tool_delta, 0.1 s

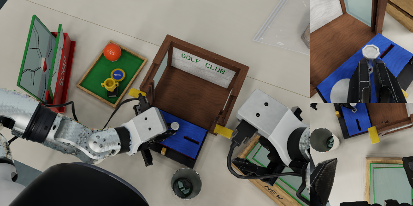R 158 489 120, -32 91 27, 65 0 76, 82. L 34 620 180, 83 46 31, 34 2 -94, 7. Camera 681, 0 93 36, 100 0 0

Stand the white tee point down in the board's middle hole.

R500500500500500500501 L500500500500500500493
